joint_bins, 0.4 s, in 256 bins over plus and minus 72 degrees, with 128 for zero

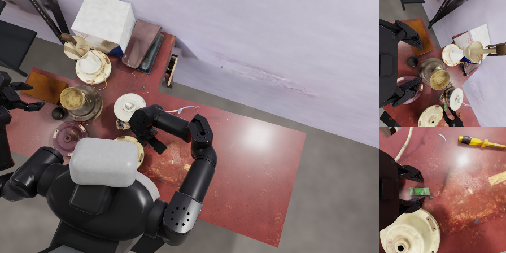R joints -66 -6 97 -84 63 -70 55, 268 44 16, 2 0 -100, -92 40 -1, 48. L joints 28 35 58 -121 -16 48 -95, 269 546 229, 48 -28 -83, -50 -87 1, 92. Camera 135 -220 1307, 20 7 -98, 33 -95 0

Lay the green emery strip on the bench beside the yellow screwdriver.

128 127 128 128 128 128 127 118 128 128 128 128 128 128 128 255
